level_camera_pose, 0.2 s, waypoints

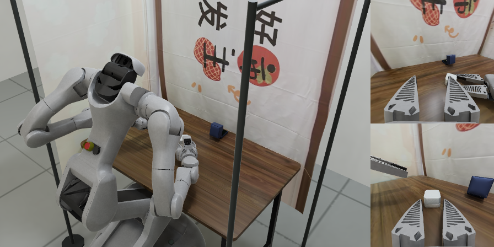R -4 1227 1609, -9 31 95, 100 0 9, 68. L -120 1139 1675, 78 41 47, 51 2 -86, 99. Camera 1244, 0 56 83, 100 0 0
R499807652491531595600500509068 L470785669578541547551502414099

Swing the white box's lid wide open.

R499806652491531594600500510068 L488792659584551516518502402101
